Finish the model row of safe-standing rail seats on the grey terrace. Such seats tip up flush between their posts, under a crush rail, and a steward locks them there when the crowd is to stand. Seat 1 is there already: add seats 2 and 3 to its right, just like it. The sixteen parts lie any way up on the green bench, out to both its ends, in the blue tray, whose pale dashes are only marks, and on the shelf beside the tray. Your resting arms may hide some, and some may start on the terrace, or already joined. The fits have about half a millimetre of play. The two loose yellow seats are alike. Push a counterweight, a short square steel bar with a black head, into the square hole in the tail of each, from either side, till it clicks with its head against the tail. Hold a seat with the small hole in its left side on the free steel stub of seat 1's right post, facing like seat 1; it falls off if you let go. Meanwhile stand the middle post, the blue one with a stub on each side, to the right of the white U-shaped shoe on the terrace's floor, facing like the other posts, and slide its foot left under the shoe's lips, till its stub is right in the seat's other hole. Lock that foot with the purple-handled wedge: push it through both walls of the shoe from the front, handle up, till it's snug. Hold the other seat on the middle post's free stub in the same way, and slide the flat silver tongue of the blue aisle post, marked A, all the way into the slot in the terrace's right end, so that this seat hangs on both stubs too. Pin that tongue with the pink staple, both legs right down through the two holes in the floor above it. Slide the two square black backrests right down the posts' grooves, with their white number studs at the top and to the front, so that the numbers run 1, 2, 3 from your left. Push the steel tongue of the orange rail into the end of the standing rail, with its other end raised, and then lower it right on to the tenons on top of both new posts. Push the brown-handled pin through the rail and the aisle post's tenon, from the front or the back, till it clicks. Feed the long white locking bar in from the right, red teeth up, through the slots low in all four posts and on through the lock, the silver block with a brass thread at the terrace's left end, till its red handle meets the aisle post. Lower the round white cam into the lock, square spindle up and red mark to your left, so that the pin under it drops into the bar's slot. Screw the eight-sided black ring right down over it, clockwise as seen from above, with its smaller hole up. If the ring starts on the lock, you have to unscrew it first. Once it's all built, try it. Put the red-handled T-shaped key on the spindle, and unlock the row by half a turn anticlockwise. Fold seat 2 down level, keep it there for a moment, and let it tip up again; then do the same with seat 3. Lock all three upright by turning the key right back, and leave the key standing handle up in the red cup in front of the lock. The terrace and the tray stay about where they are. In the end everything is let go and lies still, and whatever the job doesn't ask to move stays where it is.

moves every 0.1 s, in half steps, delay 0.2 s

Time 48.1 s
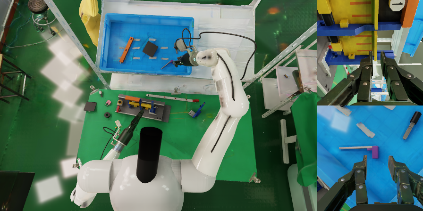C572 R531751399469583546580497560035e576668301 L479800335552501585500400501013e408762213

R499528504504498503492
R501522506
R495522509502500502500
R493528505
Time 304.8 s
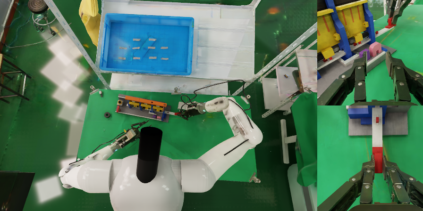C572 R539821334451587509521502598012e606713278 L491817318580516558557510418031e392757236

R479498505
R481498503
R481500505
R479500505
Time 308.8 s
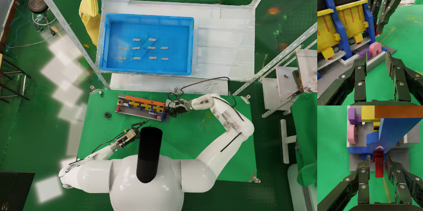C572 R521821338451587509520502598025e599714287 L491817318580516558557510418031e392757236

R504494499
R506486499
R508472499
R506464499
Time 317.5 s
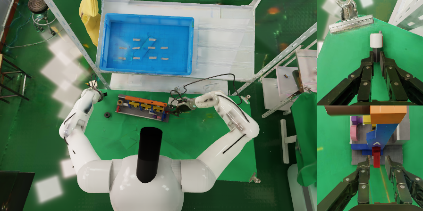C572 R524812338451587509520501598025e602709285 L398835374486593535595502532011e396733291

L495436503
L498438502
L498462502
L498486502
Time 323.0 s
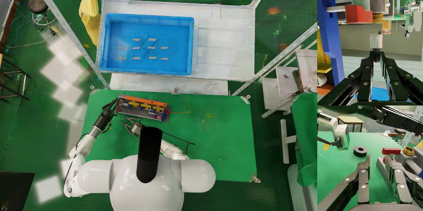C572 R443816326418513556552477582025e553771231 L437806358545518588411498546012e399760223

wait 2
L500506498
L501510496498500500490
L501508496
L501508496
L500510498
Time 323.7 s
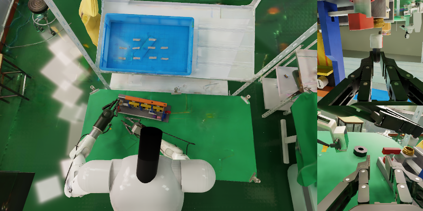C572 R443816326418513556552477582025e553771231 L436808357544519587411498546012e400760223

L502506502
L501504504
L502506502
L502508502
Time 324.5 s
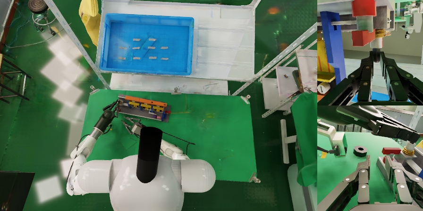C572 R443816326418513556552477582025e553771231 L437812357545519587411498546012e402762225

L500516502
L500516502
L500500500
L500500500
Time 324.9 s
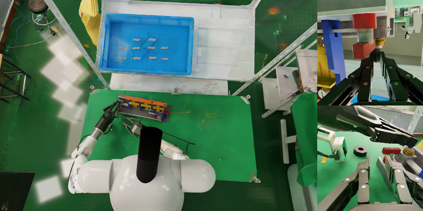C572 R443816326418513556552477582025e553771231 L437815357545519587411498546012e403763227

hold
hold
hold
hold
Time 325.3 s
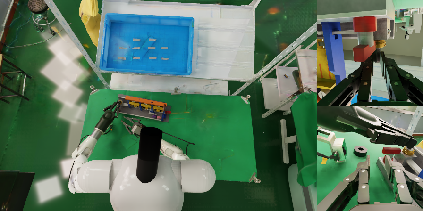C572 R443816326418513556552477582025e553771231 L437815357545519587411499546012e403763227

L500500500500500500514
L500500500500500500514
L500500500500500500512
hold
hold
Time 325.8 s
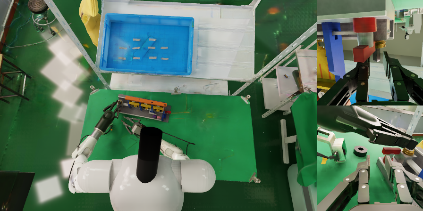C572 R443816326418513556552477582025e553771231 L437815357545519587411499546024e403763227

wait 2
L499494496
L495488491
L488478484
L483470481
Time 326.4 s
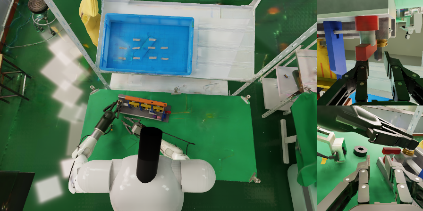C572 R443816326418513556552477582025e553771231 L437815356545519587411499546024e403763226

L483470479
L483472479
L488482488
L492494497
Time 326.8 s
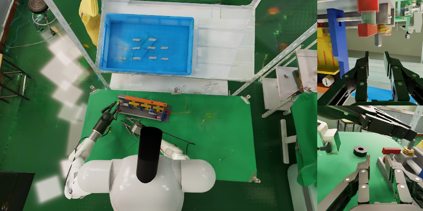C572 R443816326418513556552477582025e553771231 L435808352545519587411499546024e400760221

L496498501
L496498501
L496498501
L496500501
L496500501
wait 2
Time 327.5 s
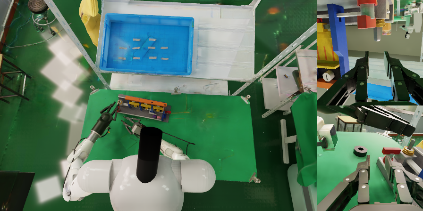C572 R443816326418513556552477582025e553771231 L434808351545519587411499546024e399759219

hold
hold
L500500500502516514535
L500500500503530531535
L496502497504536539524
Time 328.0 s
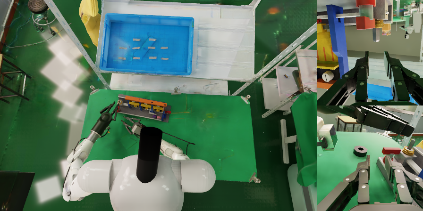C572 R443816326418513556552477582025e553771231 L434808351547521586413496549035e396757222

L501510490503538537507
L500510488503538537500
L498506488503538537500
L494504485503538537500
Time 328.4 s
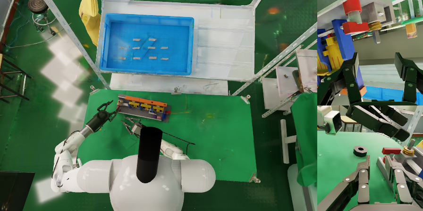C572 R443816326418513556552477582025e553771231 L434809350561533572432474569059e385749233

L492502483505538537500
L489498482505538537500
L487496480505540537500
L481496481506540539500
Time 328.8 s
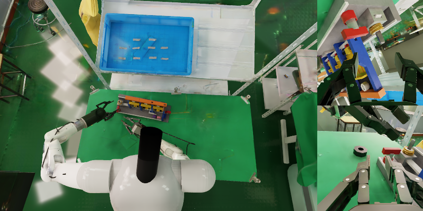C572 R443816326418513556552477582025e553771231 L433809347567546558458460581059e378741244

L479498479506540539500
L481502477507540537500
L481504477507540535500
L481510477507540535500
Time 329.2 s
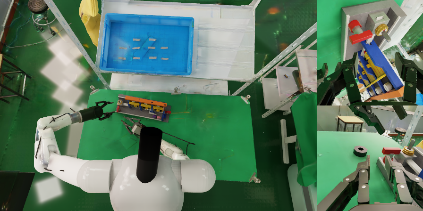C572 R443816326418513556552477582025e553771231 L429808343566564539499449586059e374731256

L481514479507540537500
L484518483505540535500
L484520485505542535500e508470552
L483522489503542535500e512468552
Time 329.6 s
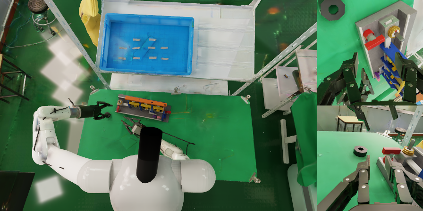C572 R443816326418513556552477582025e553771231 L425810339558577526531449580059e374726264

L482522495503540535500
L484520500503540533500
L482522497503542533500
L480520499501542533500
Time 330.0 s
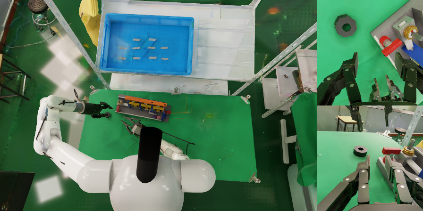C572 R443816326418513556552477582025e553771231 L421814337543589513563459566059e377721275

L480518501501542535500e526468553
L479516503501542535500e527464551
L479512507499542532500
L481510507500536528500
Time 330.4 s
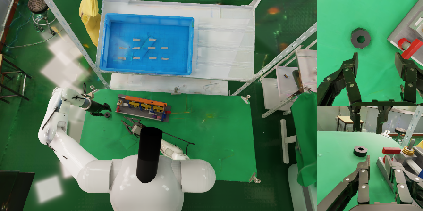C572 R443816326418513556552477582025e553771231 L416818336523597504587477543059e383718285

L483510504498532524500
L486508500499524518500e518476525
L491504503500516512500e511472518
L497500504499508506500
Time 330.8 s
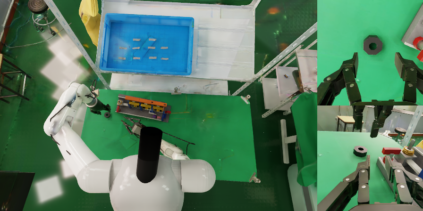C572 R443816326418513556552477582025e553771231 L412821337505600500598495521059e389715292

hold
L504502501
hold
hold
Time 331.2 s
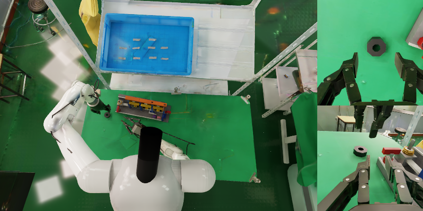C572 R443816326418513556552477582025e553771231 L411821338501600500599499516059e390712295

L503520496
L505540495498502502500
L503530494
L502526498e505496507
L500530500e505494505
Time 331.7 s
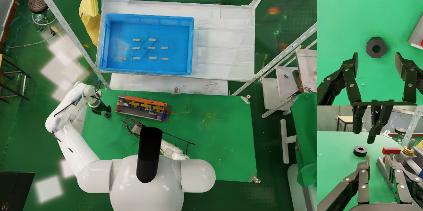C572 R443816326418513556552477582025e553771231 L412826336501600498599500515059e391714295

L500528500498500500500
L500516502
L504516501
L502516500
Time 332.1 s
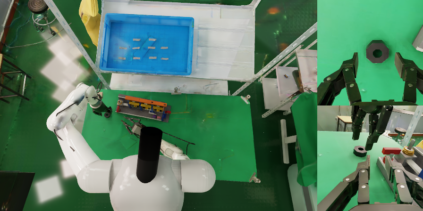C572 R443816326418513556552477582025e553771231 L411830337500600497599500515059e392714296

L500518498
L498518500
L500518500e502498502
L500516500e502496502
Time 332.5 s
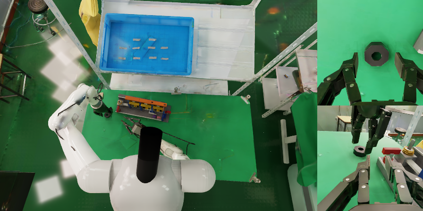C572 R443816326418513556552477582025e553771231 L412833336501600497599500515059e393715296

L501508504
L501502504
hold
hold
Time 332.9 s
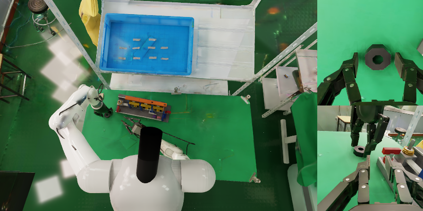C572 R443816326418513556552477582025e553771231 L411835336500600497599500515059e393715296

hold
L502502500502500500460
L502502500502500500460
L494502499500500502460
L494502499500500502461
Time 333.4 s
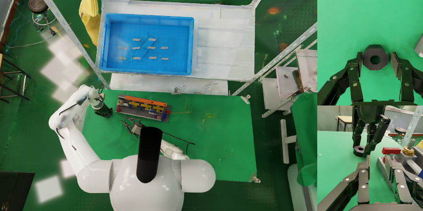C572 R443816326418513556552477582025e553771231 L413835337501600498599500514040e393715296

L494500499500500502461
L496500499500500500461
L496502499
hold
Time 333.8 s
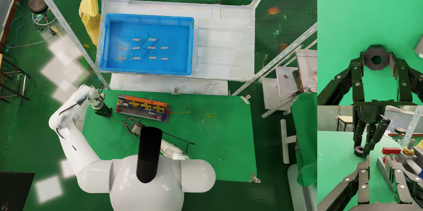C572 R443816326418513556552477582025e553771231 L412835337500600498599500515040e393715296

L498496498
L498490498
L500466498
L502444502
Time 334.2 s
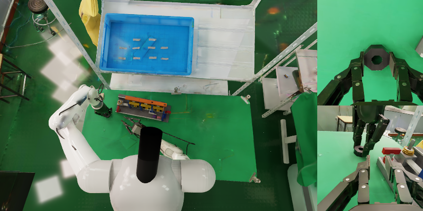C572 R443816326418513556552477582025e553771231 L412835336500600497599500515040e392714296

L503436505
L503436505
L506460503
L506486503e498482502
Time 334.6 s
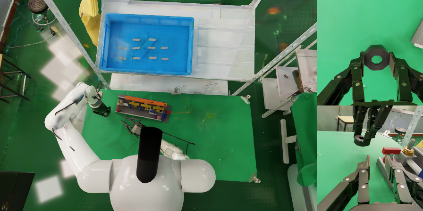C572 R443816326418513556552477582025e553771231 L411825336500600497599501514040e391710296

L504498501e500488502
L505496505
L504496503
L504498503
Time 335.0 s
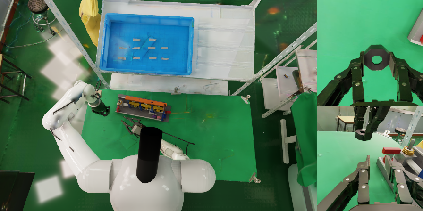C572 R443816326418513556552477582025e553771231 L411822336500600497599501515040e391707296

L504498503
L504498503
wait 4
L525480522500488502490
L550458544500476502490
L569444553500476500490
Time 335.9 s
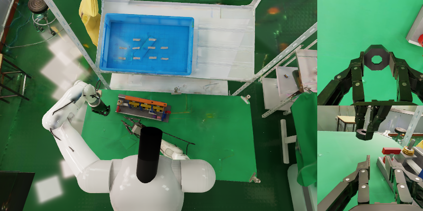C572 R443816326418513556552477582025e553771231 L412821338500600497598501519040e394705298

L566442544498476500490
L557452541500478500490e563456536
L547468537504482501490e547460525
L531478533504484501490
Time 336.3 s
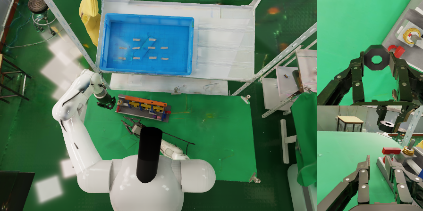C572 R443816326418513556552477582025e553771231 L425810348500600497593501537040e405700306

L523484524502490498490
L520496515
L521506511
L523510510
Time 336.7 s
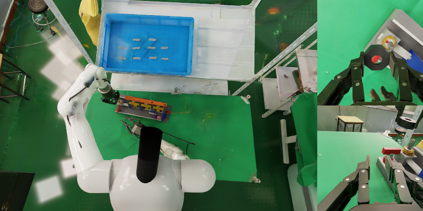C572 R443816326418513556552477582025e553771231 L430807353501600500589500545040e411696309

L514508504e519490507
L512506502e516486504
L511502506
L515504508
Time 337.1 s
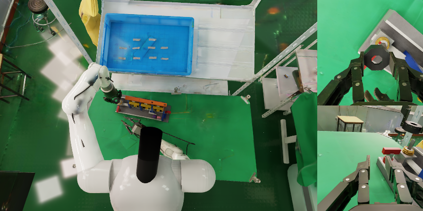C572 R443816326418513556552477582025e553771231 L433808355501600499589500545040e415695311

L513506508
L514508504
L510506501
L504504499
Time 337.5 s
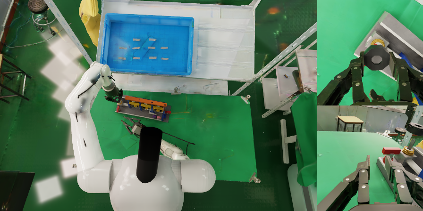C572 R443816326418513556552477582025e553771231 L435809356501600500590499545040e418695312

L501502496
L501502496
hold
hold
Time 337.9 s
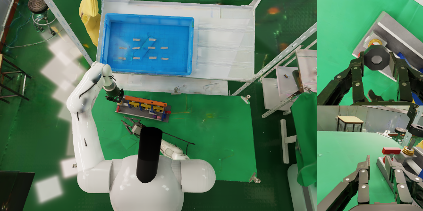C572 R443816326418513556552477582025e553771231 L436809357501600500590499544040e419695312

hold
L500508498
L500514500498498502490
L500512500
L502508498
L500508498
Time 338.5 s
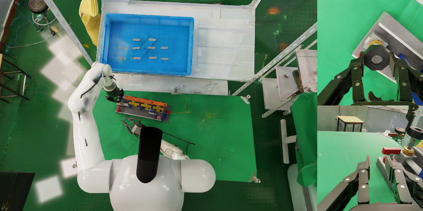C572 R443816326418513556552477582025e553771231 L436811357500600499589500545040e420696312

L500512498
L500512500
L498514500
L498514502
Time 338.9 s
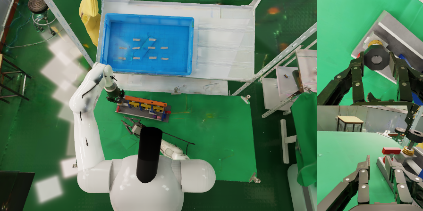C572 R443816326418513556552477582025e553771231 L436813356500600499589500545040e421698313

L498514502
L500512502
L500512500
L498512500
